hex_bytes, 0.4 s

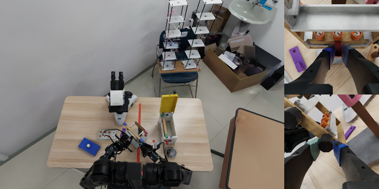R 0 1209 339, -72 1 70, 50 70 50, 20. L -69 1198 375, 58 58 58, 71 -1 -70, 10. Camera 1325, 1 85 52, 100 -1 0

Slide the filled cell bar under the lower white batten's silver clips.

7FC8007F780A7EF7FFEDF7FD7FB7FC8057F37FAC3A
